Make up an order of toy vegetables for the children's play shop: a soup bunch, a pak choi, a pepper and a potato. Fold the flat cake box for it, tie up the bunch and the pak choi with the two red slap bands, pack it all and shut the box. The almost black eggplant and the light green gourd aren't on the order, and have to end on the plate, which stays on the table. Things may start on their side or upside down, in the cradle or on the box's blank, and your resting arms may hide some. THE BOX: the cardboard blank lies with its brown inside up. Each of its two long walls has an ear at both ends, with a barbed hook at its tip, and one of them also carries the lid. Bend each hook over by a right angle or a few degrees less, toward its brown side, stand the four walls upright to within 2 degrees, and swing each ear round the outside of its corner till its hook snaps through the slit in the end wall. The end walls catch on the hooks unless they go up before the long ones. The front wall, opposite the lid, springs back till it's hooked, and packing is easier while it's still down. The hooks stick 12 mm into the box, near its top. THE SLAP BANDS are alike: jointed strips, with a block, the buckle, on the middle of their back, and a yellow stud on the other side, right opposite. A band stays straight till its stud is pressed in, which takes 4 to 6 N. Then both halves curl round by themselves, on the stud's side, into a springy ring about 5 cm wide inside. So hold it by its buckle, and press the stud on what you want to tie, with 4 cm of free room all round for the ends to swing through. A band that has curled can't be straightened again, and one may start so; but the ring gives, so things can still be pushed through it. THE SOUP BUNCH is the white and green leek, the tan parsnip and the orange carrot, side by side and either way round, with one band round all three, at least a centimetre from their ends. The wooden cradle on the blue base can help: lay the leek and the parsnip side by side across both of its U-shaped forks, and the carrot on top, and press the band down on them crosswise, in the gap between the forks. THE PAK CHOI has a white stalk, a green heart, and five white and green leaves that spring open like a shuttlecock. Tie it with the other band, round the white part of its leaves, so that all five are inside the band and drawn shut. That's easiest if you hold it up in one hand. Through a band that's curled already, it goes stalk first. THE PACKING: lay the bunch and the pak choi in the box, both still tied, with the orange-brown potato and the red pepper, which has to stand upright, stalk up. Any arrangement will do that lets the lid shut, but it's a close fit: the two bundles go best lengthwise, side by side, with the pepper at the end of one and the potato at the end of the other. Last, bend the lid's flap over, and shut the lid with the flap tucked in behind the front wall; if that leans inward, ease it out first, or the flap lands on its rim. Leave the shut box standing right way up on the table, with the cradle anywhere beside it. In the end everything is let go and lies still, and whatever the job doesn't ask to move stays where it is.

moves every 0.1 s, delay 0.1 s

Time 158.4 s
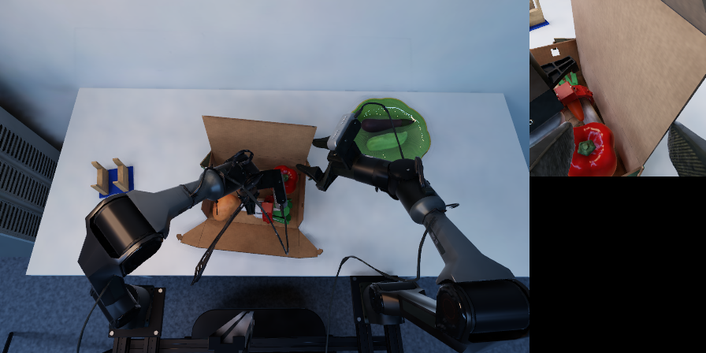C569 R529664327427551545550495586065 L494701314501599515484486598000

R509489492501498503500 L502472492
R507492492500498503500 L502477493
R506493493 L503480494
R505494494 L503483495
